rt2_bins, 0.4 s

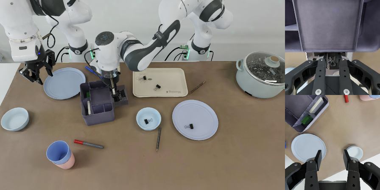R 529 -385 292, 1 -6 -100, 84 -53 4, 48. L 458 -143 85, -1 0 -100, -98 -21 1, 24. Camera 1041 -33 886, -58 3 -81, 3 100 2

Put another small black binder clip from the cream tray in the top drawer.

0 128 128 128 128 128 128 112 128 128 128 128 128 128 254
